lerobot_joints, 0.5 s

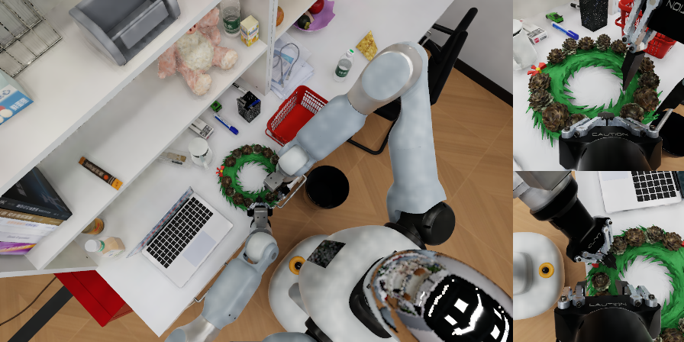R joints -122 -66 55 121 87 -18 -7, 333 -82 103, 2 25 -97, 100 -9 0, 50. L joints 22 -48 62 -120 -74 27 -43, 368 -54 38, 48 -48 -73, -70 -71 0, 0. Camera 223 118 1227, 18 -20 -96, -73 -68 0
{"right_j1.pos": -121.5, "right_j2.pos": -66.4, "right_j3.pos": 54.8, "right_j4.pos": 121.2, "right_j5.pos": 87.3, "right_j6.pos": -18.4, "right_j7.pos": -7.1, "right_grip.pos": 49, "left_j1.pos": 21.9, "left_j2.pos": -48.5, "left_j3.pos": 61.6, "left_j4.pos": -119.7, "left_j5.pos": -73.6, "left_j6.pos": 27.3, "left_j7.pos": -42.9, "left_grip.pos": 0}

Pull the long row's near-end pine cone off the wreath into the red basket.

{"right_j1.pos": -125.0, "right_j2.pos": -67.0, "right_j3.pos": 54.7, "right_j4.pos": 119.8, "right_j5.pos": 86.5, "right_j6.pos": -17.5, "right_j7.pos": -5.2, "right_grip.pos": 49, "left_j1.pos": 21.9, "left_j2.pos": -48.6, "left_j3.pos": 61.9, "left_j4.pos": -119.5, "left_j5.pos": -74.1, "left_j6.pos": 27.8, "left_j7.pos": -43.1, "left_grip.pos": 0}
